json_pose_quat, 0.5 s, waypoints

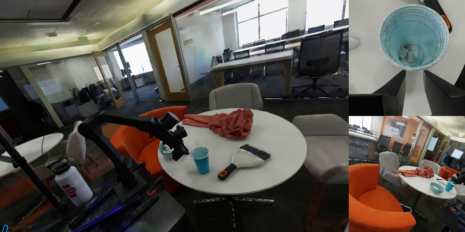R 276 -189 143, 46 -31 -83, -57 -82 0, 18. Camera -70 -669 589, 53 76 -38, 73 -63 -25
{"arm": {"position": [0.276, -0.189, 0.143], "rotation": [0.084, 0.914, -0.284, 0.276], "gripper": 0.018}}

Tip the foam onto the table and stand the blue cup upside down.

{"arm": {"position": [0.263, -0.180, 0.124], "rotation": [0.121, 0.871, -0.269, 0.392], "gripper": 0.036}}
